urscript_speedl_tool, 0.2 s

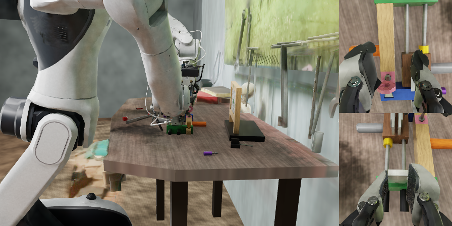R 24 262 1043, 7 41 91, 100 -4 -6, 23. L 66 240 1136, -4 86 -50, -100 0 8, 38. Camera 336, 0 24 97, 100 0 0

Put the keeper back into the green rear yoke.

speedl(in_tool([-0.015, 0.001, 0.007, 0.00, 0.00, 0.00]), a=5) # right
rq_move(255) # right
speedl(in_tool([0.000, 0.000, 0.000, 0.00, 0.00, 0.00]), a=5) # left
rq_move(172) # left
